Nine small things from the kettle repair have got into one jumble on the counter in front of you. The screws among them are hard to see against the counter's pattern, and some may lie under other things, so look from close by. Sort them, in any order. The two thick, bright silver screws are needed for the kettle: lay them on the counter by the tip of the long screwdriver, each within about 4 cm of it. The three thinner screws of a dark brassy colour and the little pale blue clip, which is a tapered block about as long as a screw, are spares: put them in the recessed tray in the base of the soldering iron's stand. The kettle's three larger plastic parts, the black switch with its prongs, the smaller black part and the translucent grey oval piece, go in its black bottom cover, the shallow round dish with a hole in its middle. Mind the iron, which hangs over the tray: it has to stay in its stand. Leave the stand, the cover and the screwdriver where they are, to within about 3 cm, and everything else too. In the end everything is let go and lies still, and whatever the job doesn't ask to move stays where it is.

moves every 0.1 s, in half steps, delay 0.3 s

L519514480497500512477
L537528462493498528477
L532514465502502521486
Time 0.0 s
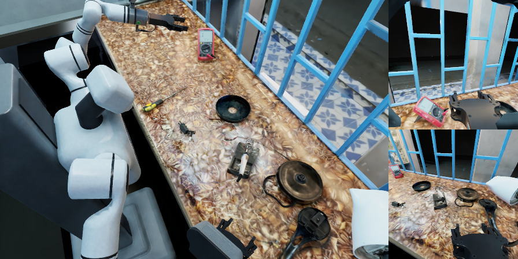C553 R535654290553560560576498435062e457644250 L498622477595526518519499402062e385640459

L522508463503502521500
L519526448496498529500
L518516454502500521500
L511510455502502521500
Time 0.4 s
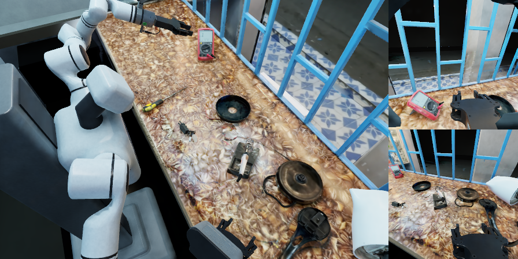C553 R535654290553560560576498435062e457644250 L504627471590541517521497402040e391630465

L506522444496500529500
L507512450500500522500
L502508450499502521500
L497518439495500527500
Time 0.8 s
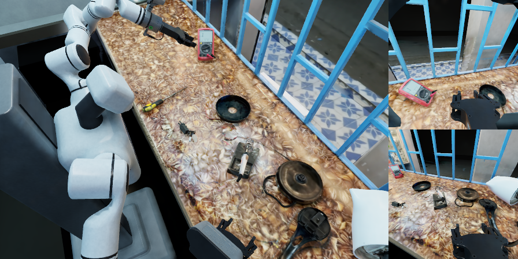C553 R535654290553560560576498435062e457644250 L506634460580558516522496403040e401615470

L500510449497500521500
L501506446499502521500
L493518439495500527500
L497510444494502521500
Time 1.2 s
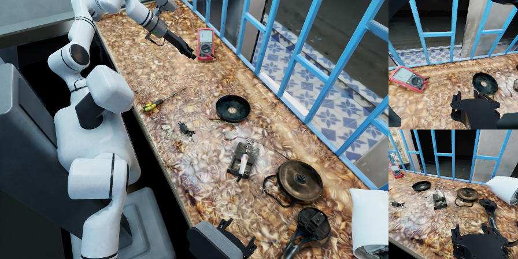C553 R535654290553560560576498435062e457644250 L506639449567573514524497403040e414602470

L496510442494502521500
L487522437493500528500
L492516442495502522500
L490516443495502522500
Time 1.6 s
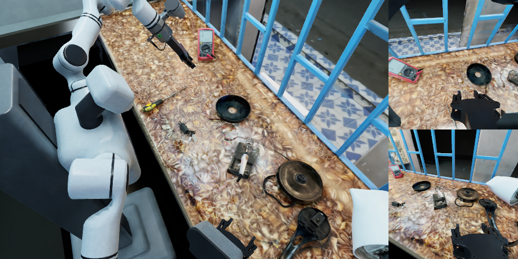C553 R535654290553560560576498435062e457644250 L504642439554583512525498403040e428594465

L484522434493500528500
L487516442493500523500
L486516443493502523500
L478522437493500528500
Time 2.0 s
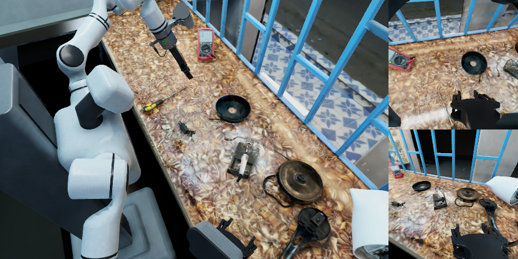C553 R535654290553560560576498435062e457644250 L501647428537592509526499403040e441591459

L482518444494500525500
L482518444494500525500e535486457
L477522438492500529500e536486451
L485514445493500521500
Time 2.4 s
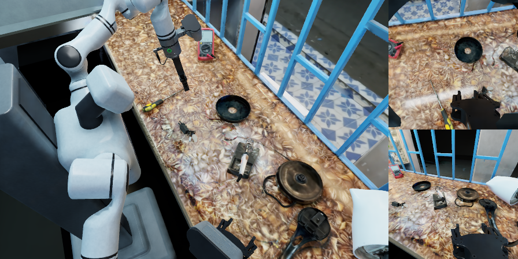C553 R535654290553560560576498435062e457644250 L498651417520598505527499404040e451590450

L483516446497500512500
L475520439499500507500
L474522437498504505500
L482516458
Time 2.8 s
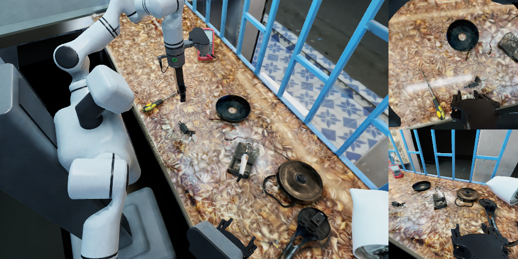C553 R535654290553560560576498435062e457644250 L494654406504600501528500404040e458589442

L483512466e504488485
L484512468e502486486
L488508470
L490508476
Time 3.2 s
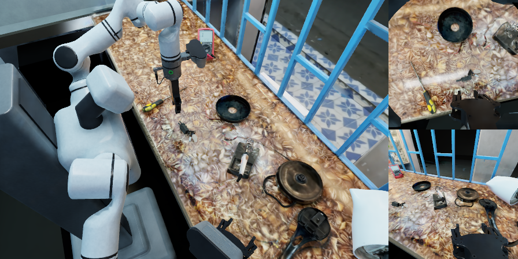C553 R535654290553560560576498435062e457644250 L489658396500600500528500404040e461590437

L490506480
L491506482
L493506486
L493506486
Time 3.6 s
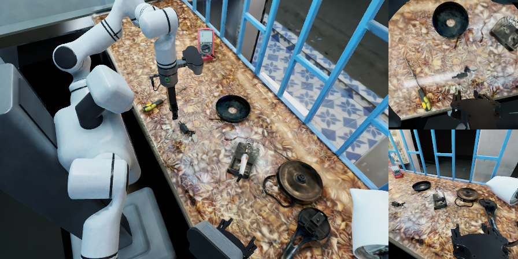C553 R535654290553560560576498435062e457644250 L487660390501600500528500404040e462588435

L493504486
L493504486
L496504491
L496502497
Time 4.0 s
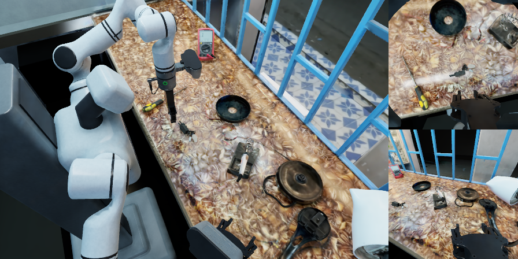C553 R535654290553560560576498435062e457644250 L486661388501600500528500404040e463588434

hold
hold
hold
hold
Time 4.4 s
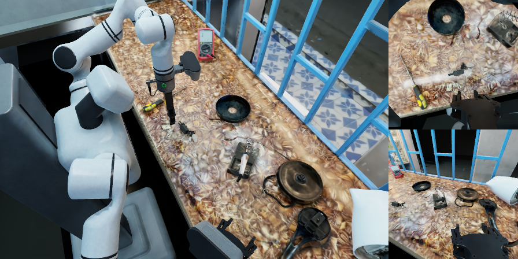C553 R535654290553560560576498435062e457644250 L485661386501600500527500404040e463589433

L504504505495514503487
L510510511490530503487
L514512515490532503492
L513512514490532503500
L511512514488532503500
L510512515488532503500
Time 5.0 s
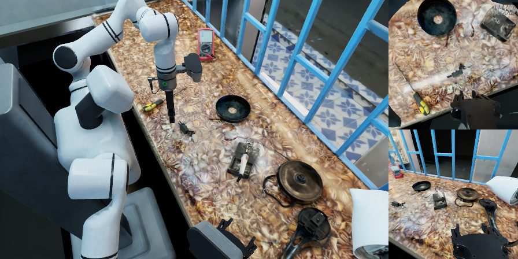C553 R535654290553560560576498435062e457644250 L486662388499600496511496401028e463591436

L512512516488532503500
L511512514488532503500
L511514514490532503500
L509514514490532503500
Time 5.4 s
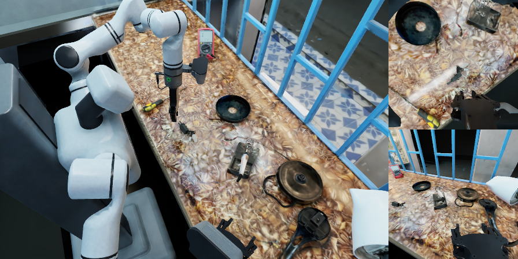C553 R535654290553560560576498435062e457644250 L489665390495599489485488402028e462596440

L509512514488532503500
L511512514488532503500
L511512514490532503500
L509512514490532503500
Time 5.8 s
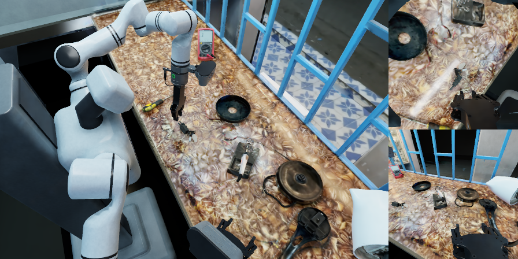C553 R535654290553560560576498435062e457644250 L491667393490598483460480411028e462601442

L509512514489532505500
L509512514491530504500
L505508506495516503500
L504508505495514503500
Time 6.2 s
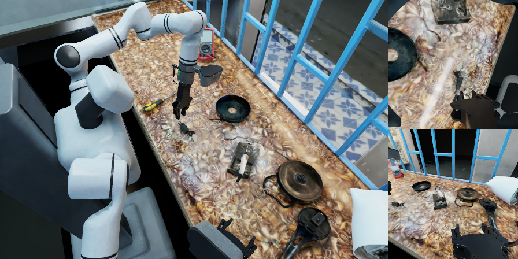C553 R535654290553560560576498435062e457644250 L493669396484596478438473426028e464603440

L506508508495522503500
L505508511495520503500e511490477
L504508509495520503500e510490475
L510506506494522501500
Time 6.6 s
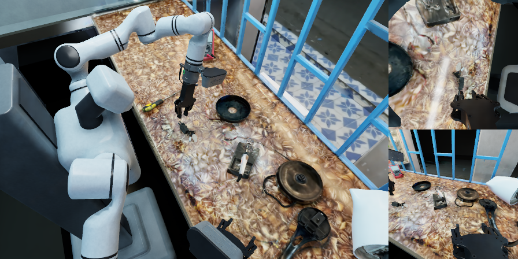C553 R535654290553560560576498435062e457644250 L495671398479595476427469439028e466605437

L506506504495518503500
L501504502499506503500
hold
hold
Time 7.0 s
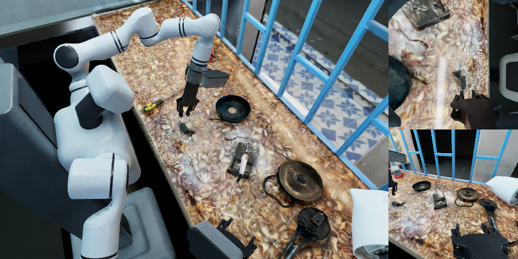C553 R535654290553560560576498435062e457644250 L496672400474594476418465454028e468603432

hold
hold
L503516488
L505530478
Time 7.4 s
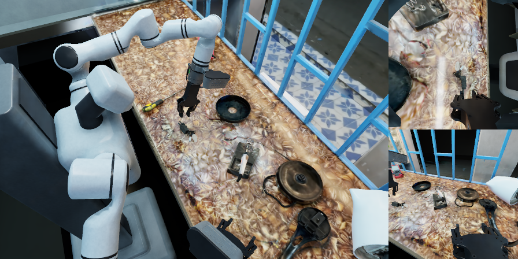C553 R535654290553560560576498435062e457644250 L496673400473593476418465455028e469604430

L505532473
L503528479
L503522483
L502514490
L499512494
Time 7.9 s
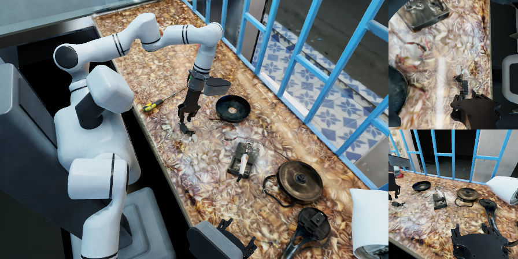C553 R535654290553560560576498435062e457644250 L497678396473593476418465455028e470606429

L496514497
L496516497
L496516497
L496516497
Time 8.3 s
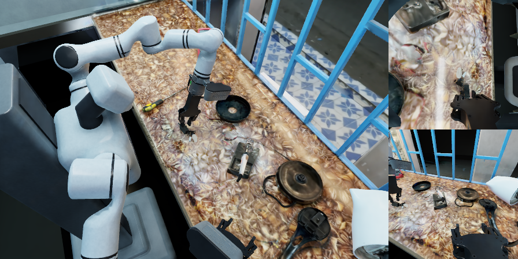C553 R535654290553560560576498435062e457644250 L497680394473593476418465455028e470608428

L496512497
L499506498
hold
hold
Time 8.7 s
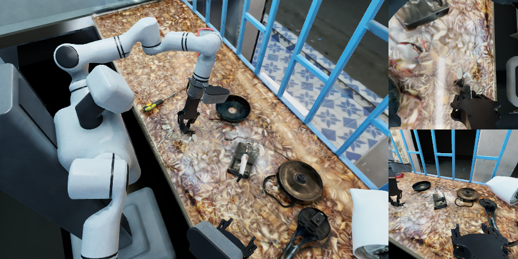C553 R535654290553560560576498435062e457644250 L496683394473593476418465455028e470610429

hold
L502504499499500498492
L500504500499500498492
L500502500500500500485
L500500500500500500487
L500500500500500500489
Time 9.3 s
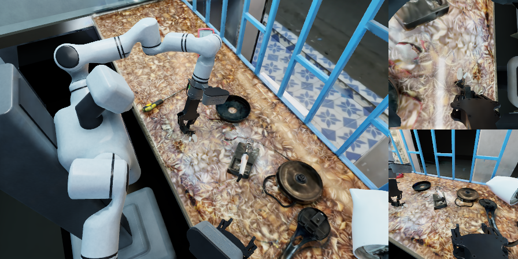C553 R535654290553560560576498435062e457644250 L496684393473593476418465455023e470610430

L500500500500500500490
L498500501500500500494
L500478500501500497494
L500456500502500495494
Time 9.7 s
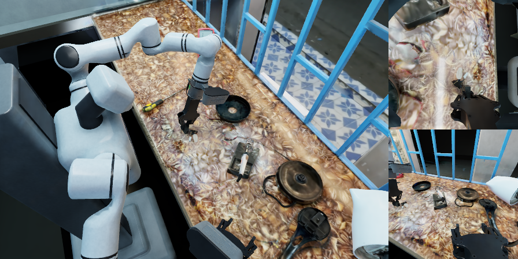C553 R535654290553560560576498435062e457644250 L496684393473593476418465455015e469610430

L519426507505500487490
L534410515509500478490
L559420525512500474490
L575438535513500476490
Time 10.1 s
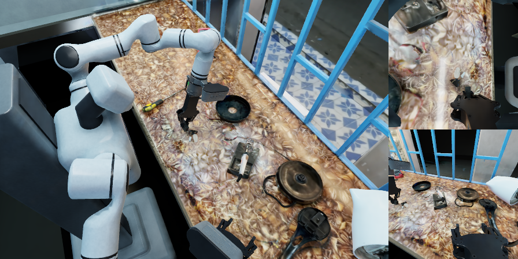C553 R535654290553560560576498435062e457644250 L496678394476594478417468454015e469607431

L577464536512496479490
L570482530509498482490
L564494527507498483490
L562506523506496484490
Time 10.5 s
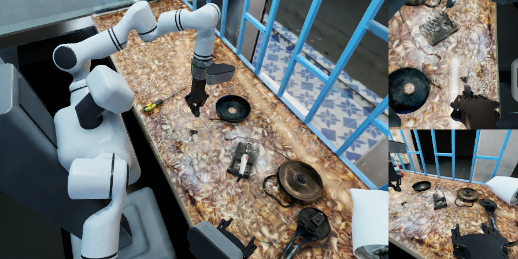C553 R535654290553560560576498435062e457644250 L509665400492599485413486453015e468597428

L563514525508498485490
L560518527508498485490
L556526520508500485490
L553536523508500485490
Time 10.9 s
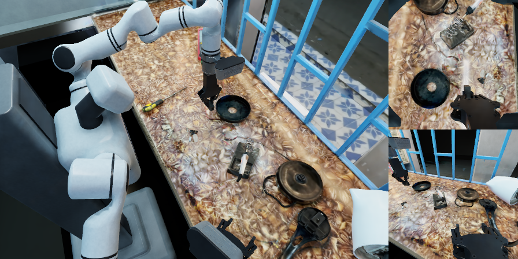C553 R535654290553560560576498435062e457644250 L522664406504600491413499451015e469595422

L547538519506498486490
L528526513503500492490
L516526506504500494490
L513530505504498494490
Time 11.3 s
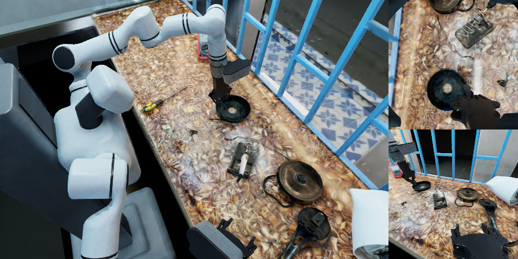C553 R535654290553560560576498435062e457644250 L534669411515599497414512451015e470597421

L511530504502502495490
L510524506502500495490
L508520503502500495490
L506516504
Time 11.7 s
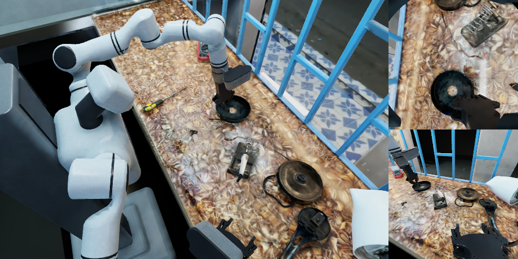C553 R535654290553560560576498435062e457644250 L537675412520598499415517451015e470601424

L506514504503502496490
L506514504
L507514501501500497490
L505512502
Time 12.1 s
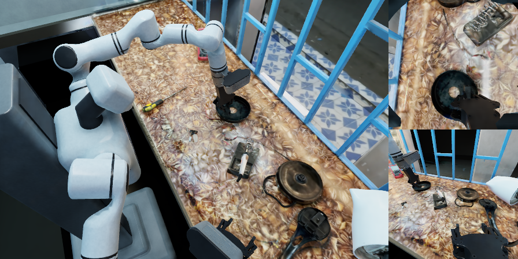C553 R535654290553560560576498435062e457644250 L539679413523597501415520451015e470603427

L502506499
hold
hold
hold
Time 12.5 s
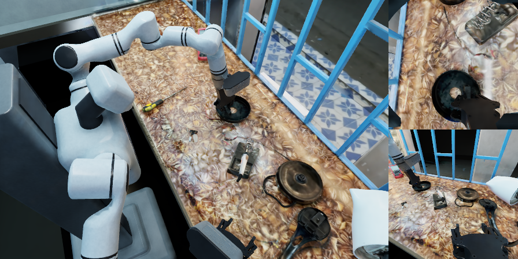C553 R535654290553560560576498435062e457644250 L540681413524597502416522451015e470604428

L502500499502500499514
L502500499502500499510
L488484493500508500506
L473468491499512503500
L453472485501520506500
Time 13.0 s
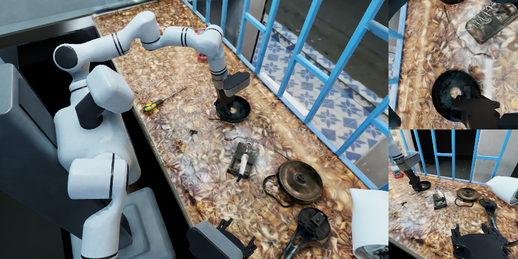C553 R535654290553560560576498435062e457644250 L540681414524597502416522451020e470604428

L439486479504526509500
L444496480504524509500
L447498481503524507500
L439498479502526508500
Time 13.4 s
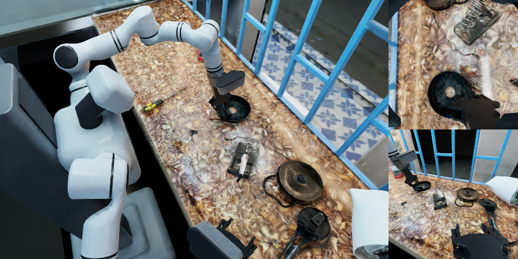C553 R535654290553560560576498435062e457644250 L533677410521598500410520462024e468602432

L444500480502522508500
L446500484503522507500
L438500477503528510500
L444500480503524510500
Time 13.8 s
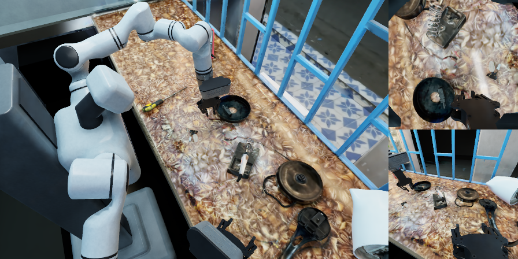C553 R535654290553560560576498435062e457644250 L521677406515599499403515479024e466601436

L445502482503522507500
L443502479503524507500
L446502480502524508500e501510502
L471502490502514504500e501510502
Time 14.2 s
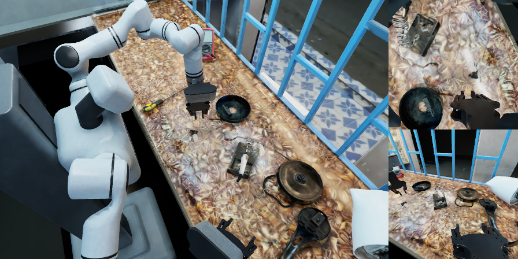C553 R535654290553560560576498435062e457644250 L510677401509600499400509497024e465600438

L475504494502510504500
L474502493502510504500
L471502492503510505500
L479502493502510504500
